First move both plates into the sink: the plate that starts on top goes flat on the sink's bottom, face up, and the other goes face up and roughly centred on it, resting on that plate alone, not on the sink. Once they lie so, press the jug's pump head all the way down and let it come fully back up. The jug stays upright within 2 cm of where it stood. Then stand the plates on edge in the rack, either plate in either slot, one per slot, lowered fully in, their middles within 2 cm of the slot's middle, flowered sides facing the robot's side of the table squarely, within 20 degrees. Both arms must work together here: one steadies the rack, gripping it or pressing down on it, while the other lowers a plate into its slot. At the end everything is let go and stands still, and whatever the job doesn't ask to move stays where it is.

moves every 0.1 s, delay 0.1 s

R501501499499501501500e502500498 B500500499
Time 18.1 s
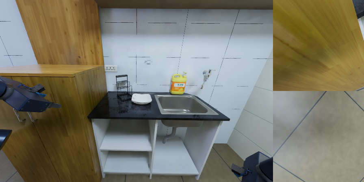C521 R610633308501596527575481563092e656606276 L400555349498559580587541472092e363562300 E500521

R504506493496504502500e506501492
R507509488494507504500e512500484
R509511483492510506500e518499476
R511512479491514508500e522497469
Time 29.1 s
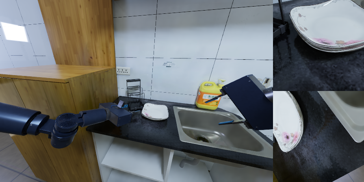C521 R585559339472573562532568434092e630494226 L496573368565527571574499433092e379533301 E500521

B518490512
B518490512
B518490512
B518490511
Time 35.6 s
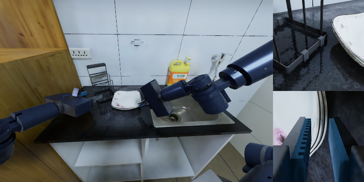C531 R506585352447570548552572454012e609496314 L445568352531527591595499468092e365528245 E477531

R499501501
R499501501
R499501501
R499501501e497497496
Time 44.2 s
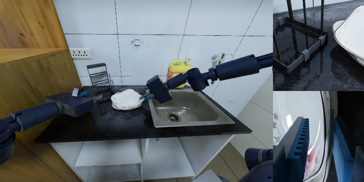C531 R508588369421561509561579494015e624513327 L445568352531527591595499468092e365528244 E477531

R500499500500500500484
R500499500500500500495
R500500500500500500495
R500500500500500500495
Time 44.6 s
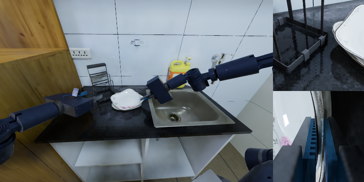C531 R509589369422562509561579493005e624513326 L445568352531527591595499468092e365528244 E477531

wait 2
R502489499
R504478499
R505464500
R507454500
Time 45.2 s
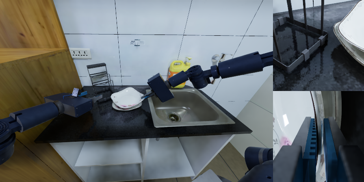C531 R510583368422562509561579493005e624510324 L445568352531527591595499468092e365528244 E477531

R507455499
R506461498
R504477500
R501494500
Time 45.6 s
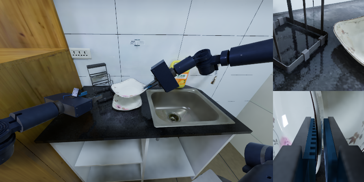C532 R513566368422562509561579493005e624503316 L445568352531527591595499468092e365528244 E477531

hold
hold
hold
hold
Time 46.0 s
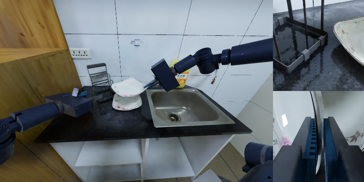C532 R513566368422562509562578493005e625503315 L445568352531527591595499468092e365528244 E477531

hold
R504500501501500499495e501498497
R517503501502500496495e503495490
R534507502503500493495e507492482
R549508502504499491495e511491475
R562509501504499490495e514491470
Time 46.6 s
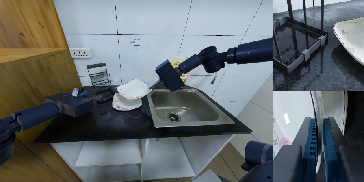C532 R524569368427568511568573495005e626501310 L445568352531527591595499468092e365528244 E477531

R569508499503500490495e515492467
R572506496502502491495e517495465
R571503492501502493495e518498465
R566503489500502495495e517500468
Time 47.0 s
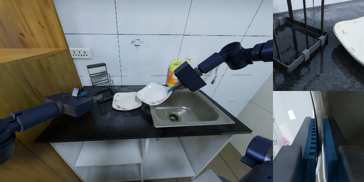C532 R553572367438577514578563498005e632498296 L445568352531527591595499468092e365528245 E477531

R554503488499502497495e514502474
R541501490e511503480
R523500493e507502488
R509499497e503500495
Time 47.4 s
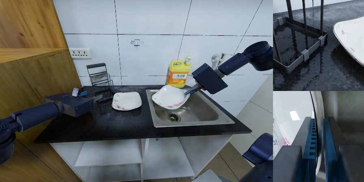C532 R574574363441580514580560496005e638499286 L445568352531527591595499468092e365528245 E477531

R501499500
hold
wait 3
R501502498499500499495e492495500
R506509493497499496495e475485500
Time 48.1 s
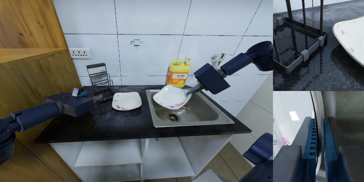C532 R575573363441579515580560496005e636498285 L445568352531527591595499468092e365528245 E477531

R511511491497498494495e456477501
R516507495499500494495e444475500
R519499502502502494495e441479499
R519492507505502494495e448485499
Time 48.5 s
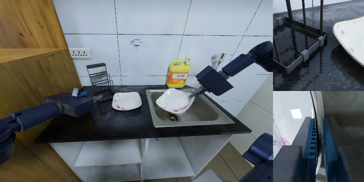C532 R581576360446584512584554497005e621490285 L445568352531527591595499468092e365528245 E477531

R512492507505502496495e466492498
R505496503502502498495e486497499
hold
hold
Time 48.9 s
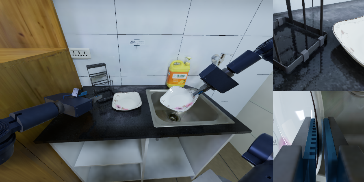C532 R585574363451585518586550497005e608487284 L445568352531527591595499468092e365528245 E477531

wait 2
R501501500500500499495
R501502499500500498495
R501503499501500497495
R502502500
R502502500500500498495
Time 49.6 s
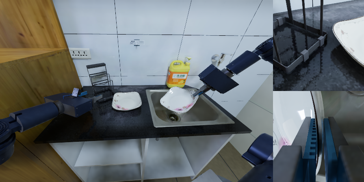C532 R585575362453586518588548497005e606487284 L445568352531527591595499468092e365528245 E477531

R502502500500500498495
R502502500500501498495
R501502500500501498495
R501502499501500497495
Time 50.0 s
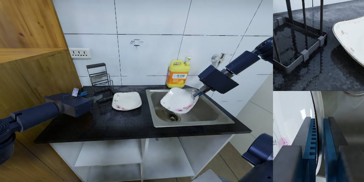C532 R586575362455587519589546498005e605486284 L445568352531527591595499468092e365528245 E477531

R502502499
R502501500500500498495
R502502500
R502502500501500498495
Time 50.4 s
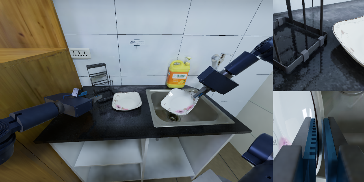C532 R586577361458589518590543497005e604486283 L445568352531527591595499468092e365528245 E477531

R501501500
hold
hold
hold
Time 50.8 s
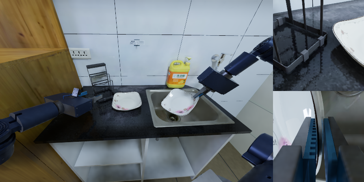C532 R587578361459589519591542497005e603486283 L445568352531527591595499468092e365528245 E477531

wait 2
R499506503e499500505
R495521512500498500495e504503518
R490540521501497502495e512508533
R490555524501498503495e517514542
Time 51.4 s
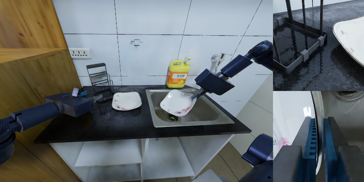C532 R585583366459589520591542500005e604487288 L445568352531527591595499468092e365528244 E477531

R492564523500500502495e520519547
R496566518500502502495e521523545
R502562511499503501495e520524539
R504551505498503500496e517522530
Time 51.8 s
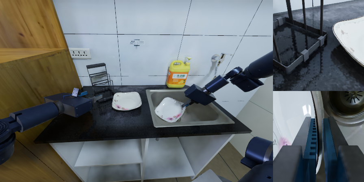C532 R582610375456587521589545501005e612495306 L445568352531527591595499468092e365528244 E477531

R503531501e510513517
R501512499e504505506
hold
hold
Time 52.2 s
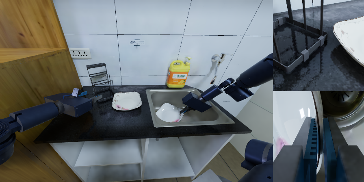C532 R583621375457588520590545499004e616501314 L445568352531527591595499468092e365528244 E477531

hold
hold
R500500500500501500508
hold
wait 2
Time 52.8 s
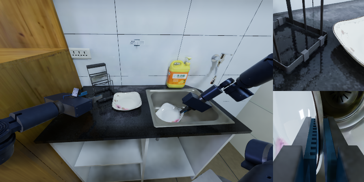C532 R583621375457588520590544498005e616501314 L445568352531527591595499468092e365528244 E477531

hold
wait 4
R502508502501500497500e497501504
R507527506502500489500e491506513
R512540506502500484500e487510520
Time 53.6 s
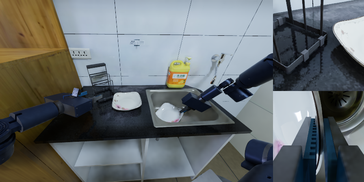C532 R584624377460589522591541498006e615501314 L445568352531527591595499468092e365528244 E477531

R511533502502500487508e489509517
R504514500501499495508e494504508
R500502500500499499508
hold
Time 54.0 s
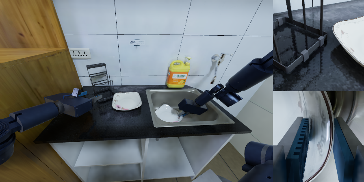C532 R586634378472593524596529499016e612504320 L445568352531527591595499468092e365528244 E477531

R500500500500500500508
hold
hold
R500500499500500500518
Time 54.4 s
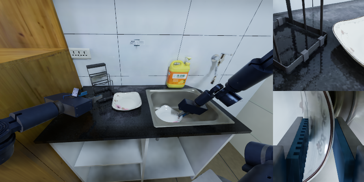C532 R586634378472593524596529499016e611504320 L445568352531527591595499468092e365528244 E477531

R500500500500500500518
hold
hold
hold
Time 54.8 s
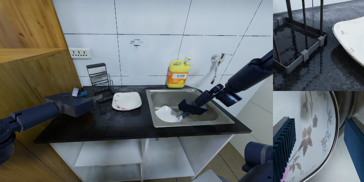C532 R586634378473593524596528500034e611503319 L445568352531527591595499468092e365528244 E477531

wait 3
R501488500
R502476499
R500461498501502501500
R498452497501505501500
R493452494503510502500
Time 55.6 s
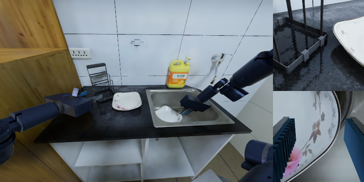C532 R587623377473593525596529496034e606497312 L445568352531527591595499468092e365528244 E477531

R489455490504514504500
R488456489504516505500
R488457490505516504500
R488457490505516504500
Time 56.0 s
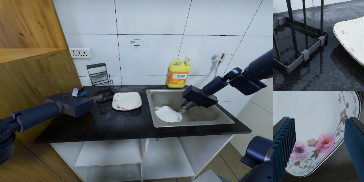C532 R583604372474590535591535478034e597488294 L445568352531527591595499468092e365528244 E477531

R488456489505516504500
R489461490504514504500
R490466491503513503500
R495482495502507501500
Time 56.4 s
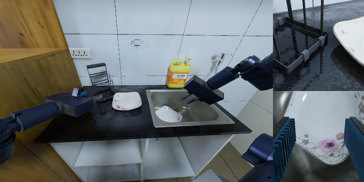C532 R578587368478586545581542459034e585485274 L445568352531527591595499468092e365528244 E477531

R499495499
hold
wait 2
R494499500500499501500e501500500
R478497500501498505500e499500498
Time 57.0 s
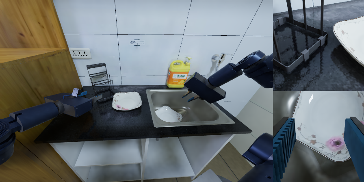C532 R577584367479585547579544457034e581485269 L445568352531527591595499468092e365528245 E477531

R459495500502498509500e495500495
R443493497503498511500e493500493
R434492492502497513500e492501491
R430493487501497515500e491501491
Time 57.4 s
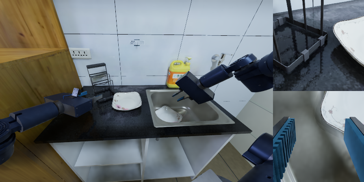C532 R557582366465580549573556460034e579485267 L445568352531527591595499468092e365528244 E477531

R431494482500498515500e491501491
R439495479499499514500e492501490
R446496477498499513500e493501491
R457498479497500510500e494501493
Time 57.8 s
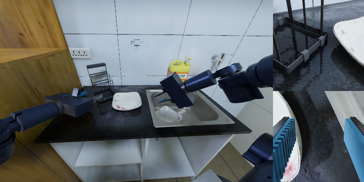C532 R529579358447570547560571462034e576486263 L445568352531527591595499468092e365528244 E477531

R470499483497500507500e496501495
R484500490498500504500e498500497
R494500496e499500499
hold
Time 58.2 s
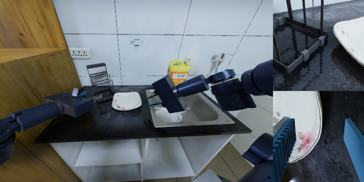C532 R518578351440567544554574461034e574486261 L445568352531527591595499468092e365528244 E477531

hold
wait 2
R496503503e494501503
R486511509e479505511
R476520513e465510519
